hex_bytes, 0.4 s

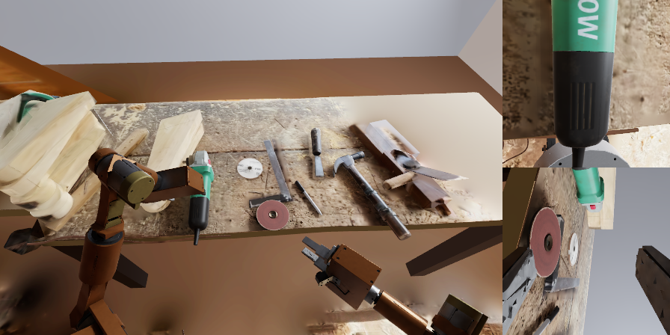R 138 584 199, -71 18 68, -13 -98 13, 47. L -176 560 336, 21 92 34, 97 -24 6, 84. Base. Camera 682, 0 79 61, 100 0 0

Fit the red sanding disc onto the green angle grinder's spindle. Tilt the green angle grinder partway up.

8008008008008008007318008008008008008000038FD7FF800
